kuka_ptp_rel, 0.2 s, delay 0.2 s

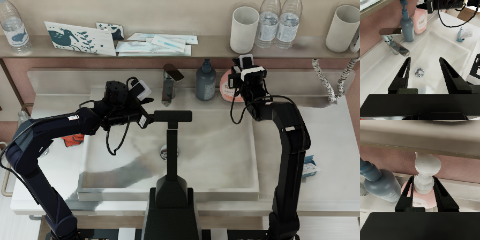R joints 17 98 -61 -33 -10 -2, 504 -223 227, 94 13 -31, 14 -99 0, 36. L joints -50 79 -63 2 1 13, 295 54 288, 51 -71 -47, -81 -58 0, 60. Camera -498 -22 1404, 56 0 -83, 0 -100 0

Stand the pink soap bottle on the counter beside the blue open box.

R: PTP_REL {A1 -3.37, A2 -8.96, A3 11.15, A4 -2.17, A5 5.46, A6 -0.61}
R: GRIP(0.0)
L: GRIP(58.4)
